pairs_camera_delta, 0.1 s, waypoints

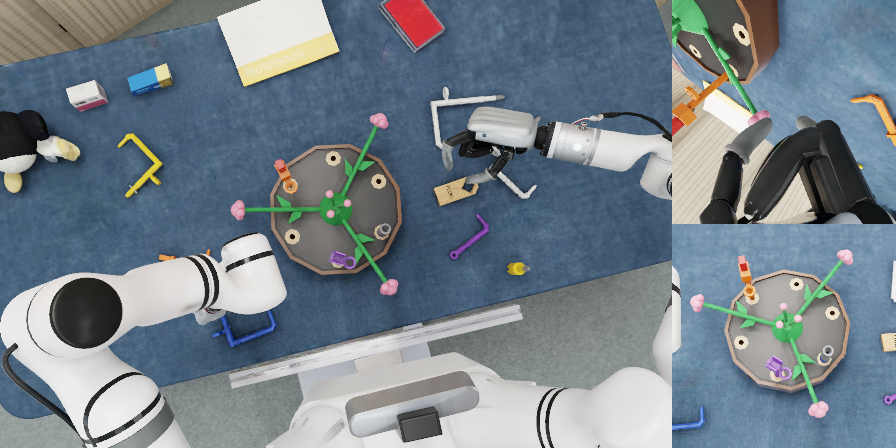R 214 -88 855, -56 78 28, -82 -57 -2, 30, tips -21 100 117, -37 126 139, -30 83 79, -44 83 63, -60 81 54. L -187 71 884, 11 -64 76, -71 49 51, 23, tips 17 98 119, 42 120 139, 32 81 77, 43 81 61, 56 86 48. Camera 1008, 0 -10 -99

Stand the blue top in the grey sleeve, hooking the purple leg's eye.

R: position x=+1 y=+0 z=+0 rotation rx=+0.2 ry=-0.1 rz=-0.1 grip=+7 thumb thumb_x=+0 thumb_y=+0 thumb_z=-1 index index_x=+0 index_y=-1 index_z=+0 | L: position x=+4 y=+36 z=+16 rotation rx=-8.5 ry=-0.7 rz=-16.0 grip=-1 thumb thumb_x=-1 thumb_y=+1 thumb_z=-2
